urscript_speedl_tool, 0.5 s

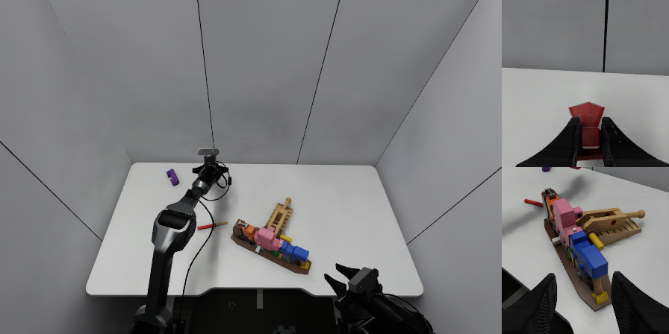R 256 756 234, -55 45 71, 79 1 61, 38. L -154 875 709, -13 70 70, 99 7 11, 14. Camera 970, 2 77 63, 100 -2 0

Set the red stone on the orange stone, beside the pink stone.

speedl(in_tool([0.000, 0.000, 0.000, 0.00, 0.00, 0.00]), a=5) # right
rq_move(155) # right
speedl(in_tool([0.015, 0.050, -0.131, -0.07, 0.11, 0.69]), a=5) # left
rq_move(255) # left
